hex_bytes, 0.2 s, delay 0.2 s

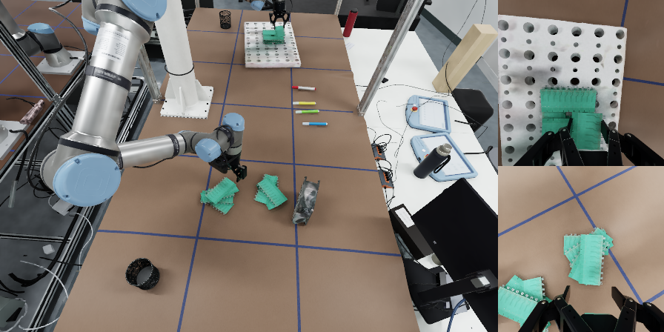R -71 934 604, -8 99 -8, -82 -2 57, 87. L 222 892 1807, 8 99 -10, 100 -8 4, 60. Camera 1004, 1 82 58, 100 -1 0

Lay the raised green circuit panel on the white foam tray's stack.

83D8047FC7FC80C807013800800800800800800B48
